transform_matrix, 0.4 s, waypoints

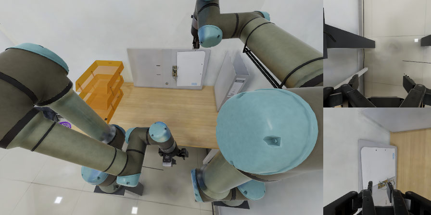R 629 -121 448, 57 -2 -82, -82 3 -57, 32. L 116 -39 57, -1 -25 -97, 4 97 -25, 88. Camera -102 -11 771, 63 9 -77, 9 -100 -5
right matrix: -0.037 -0.822 0.569 0.629 -0.999 0.032 -0.019 -0.121 -0.003 -0.569 -0.822 0.448; gripper: 0.032
left matrix: -0.999 0.037 -0.015 0.116 0.039 0.966 -0.254 -0.039 0.005 -0.255 -0.967 0.057; gripper: 0.088

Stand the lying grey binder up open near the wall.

right matrix: -0.037 -0.822 0.568 0.482 -0.999 0.031 -0.019 -0.180 -0.002 -0.569 -0.823 0.459; gripper: 0.031
left matrix: -0.999 0.037 -0.015 0.116 0.039 0.967 -0.253 -0.040 0.005 -0.254 -0.967 0.057
